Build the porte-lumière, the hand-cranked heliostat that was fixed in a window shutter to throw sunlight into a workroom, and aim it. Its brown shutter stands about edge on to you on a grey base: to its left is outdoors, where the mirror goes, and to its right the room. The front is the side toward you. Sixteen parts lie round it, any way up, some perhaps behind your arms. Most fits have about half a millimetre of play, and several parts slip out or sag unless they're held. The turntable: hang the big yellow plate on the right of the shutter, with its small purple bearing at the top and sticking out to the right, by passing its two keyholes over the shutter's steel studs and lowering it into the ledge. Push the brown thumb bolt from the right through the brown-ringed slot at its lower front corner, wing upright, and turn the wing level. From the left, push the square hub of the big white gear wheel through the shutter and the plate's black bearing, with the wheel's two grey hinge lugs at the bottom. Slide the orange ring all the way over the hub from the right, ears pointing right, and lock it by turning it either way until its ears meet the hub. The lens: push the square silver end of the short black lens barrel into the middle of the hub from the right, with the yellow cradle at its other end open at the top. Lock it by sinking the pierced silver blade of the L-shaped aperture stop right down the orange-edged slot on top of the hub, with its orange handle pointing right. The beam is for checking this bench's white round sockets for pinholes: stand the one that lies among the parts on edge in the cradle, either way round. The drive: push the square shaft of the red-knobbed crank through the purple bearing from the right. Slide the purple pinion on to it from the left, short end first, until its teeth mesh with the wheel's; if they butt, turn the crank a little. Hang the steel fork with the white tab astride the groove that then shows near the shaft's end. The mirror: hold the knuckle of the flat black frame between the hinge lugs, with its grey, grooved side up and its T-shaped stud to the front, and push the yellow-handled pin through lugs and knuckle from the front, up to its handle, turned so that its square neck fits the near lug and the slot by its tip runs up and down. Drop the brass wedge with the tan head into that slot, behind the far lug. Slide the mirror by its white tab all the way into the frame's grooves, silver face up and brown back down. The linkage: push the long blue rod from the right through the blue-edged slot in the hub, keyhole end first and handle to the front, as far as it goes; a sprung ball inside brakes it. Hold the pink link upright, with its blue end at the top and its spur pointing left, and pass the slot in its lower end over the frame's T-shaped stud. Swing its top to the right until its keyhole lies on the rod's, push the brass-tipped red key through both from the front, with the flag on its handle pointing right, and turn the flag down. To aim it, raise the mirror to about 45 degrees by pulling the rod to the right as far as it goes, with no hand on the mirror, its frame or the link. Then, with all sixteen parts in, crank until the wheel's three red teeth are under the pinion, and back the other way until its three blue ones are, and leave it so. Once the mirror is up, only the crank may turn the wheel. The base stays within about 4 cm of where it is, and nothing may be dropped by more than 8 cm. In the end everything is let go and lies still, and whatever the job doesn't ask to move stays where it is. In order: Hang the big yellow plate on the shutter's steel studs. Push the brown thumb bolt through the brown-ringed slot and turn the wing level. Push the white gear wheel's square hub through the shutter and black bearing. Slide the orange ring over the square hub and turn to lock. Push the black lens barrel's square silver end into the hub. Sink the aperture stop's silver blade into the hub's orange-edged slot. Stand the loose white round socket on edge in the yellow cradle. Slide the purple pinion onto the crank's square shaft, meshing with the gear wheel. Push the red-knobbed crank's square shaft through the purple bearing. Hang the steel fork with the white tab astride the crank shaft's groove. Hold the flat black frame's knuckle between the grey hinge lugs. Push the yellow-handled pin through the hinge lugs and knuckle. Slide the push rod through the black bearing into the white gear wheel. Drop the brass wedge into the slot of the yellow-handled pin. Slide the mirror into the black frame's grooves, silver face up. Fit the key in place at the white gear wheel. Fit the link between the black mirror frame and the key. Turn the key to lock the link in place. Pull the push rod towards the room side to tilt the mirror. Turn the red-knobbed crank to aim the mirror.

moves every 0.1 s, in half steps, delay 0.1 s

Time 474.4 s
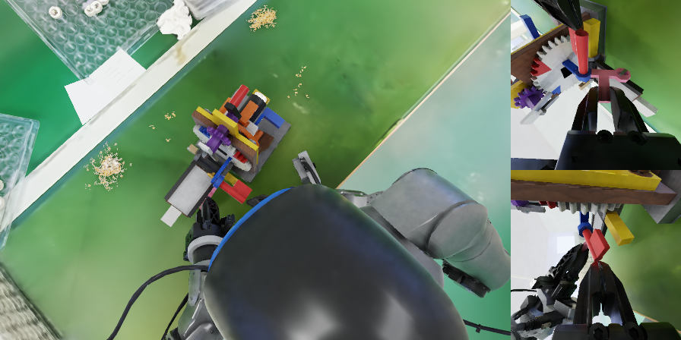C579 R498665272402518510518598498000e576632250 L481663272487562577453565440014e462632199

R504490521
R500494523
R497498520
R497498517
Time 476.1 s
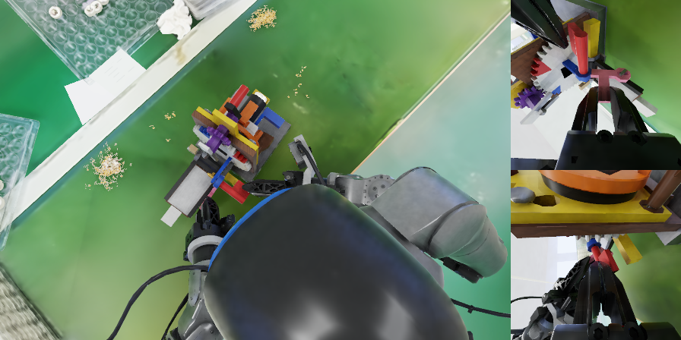C579 R496663278402519510518598498000e576634254 L481663272487562577453565440014e462632199

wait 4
R500504500
R499510501
R499514501
R499514501
R494514500
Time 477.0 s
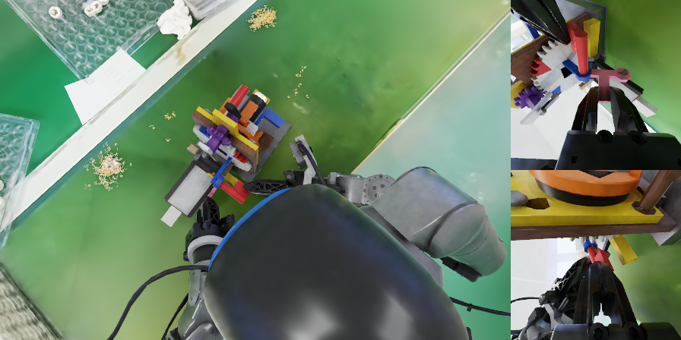C579 R497664278402519510519598497000e575634254 L481663272487562577453565440014e462632199

R493514499
R491514497
R491514494
R490512493
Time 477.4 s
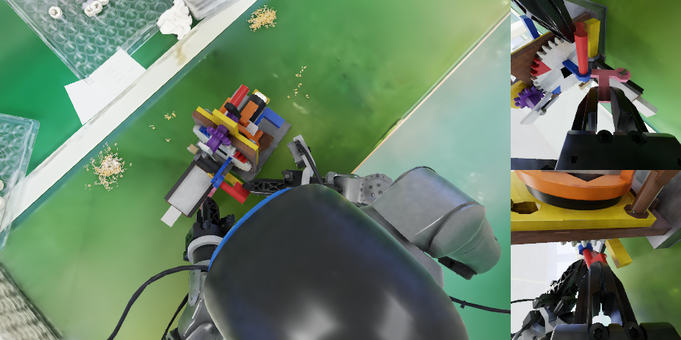C579 R496666279402519510519598497000e574635255 L481663272487562577453565440014e462632199

R490512490
R489510486
R489510483
R489508483
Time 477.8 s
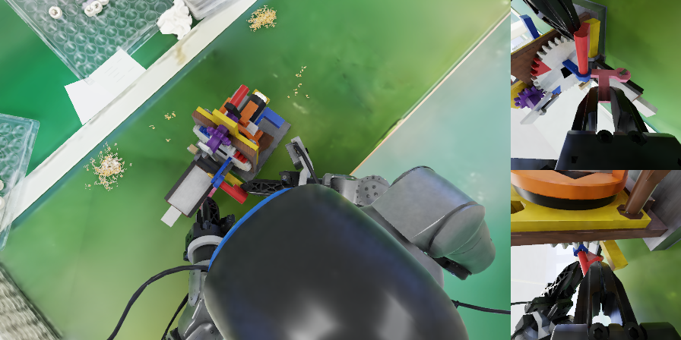C579 R495668279402519511519598497000e573636255 L481663272487562577453565440014e462632199

R489508483
R490504487
R491502489
R493500490
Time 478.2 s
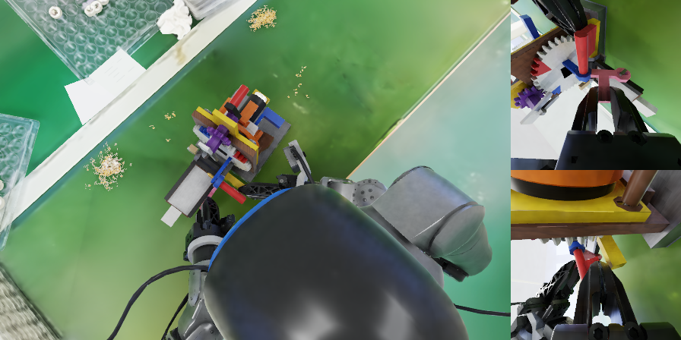C579 R494669278403519511519598497000e572637254 L481663272487562577453565440014e462632199

R494500492
R494500492
R494500492
R496500493
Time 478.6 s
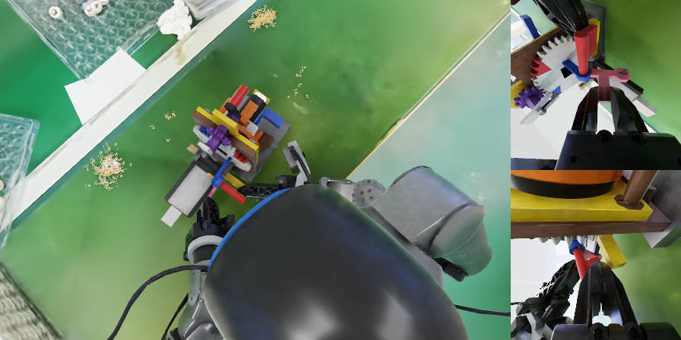C579 R494669277402519511519598498000e572637254 L481663272487562577453565440014e462632199

R497500494
hold
hold
hold
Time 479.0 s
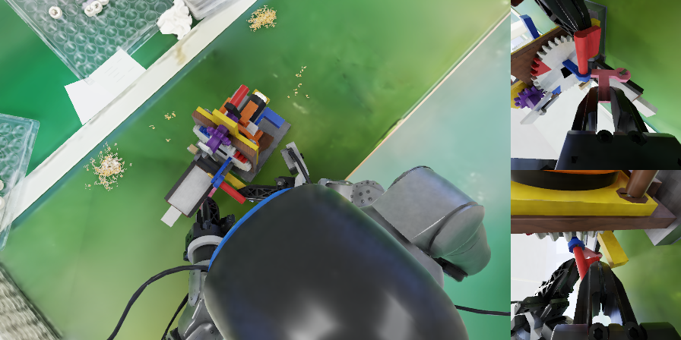C579 R494669277402519510519598498000e572637254 L481663272487562577453565440014e462632199

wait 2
R518496498 L500500500500500500514
R535492498 L500500500500500500509
R541490507507500496500 L501500499500500500506
R537486519513502496500 L503504497
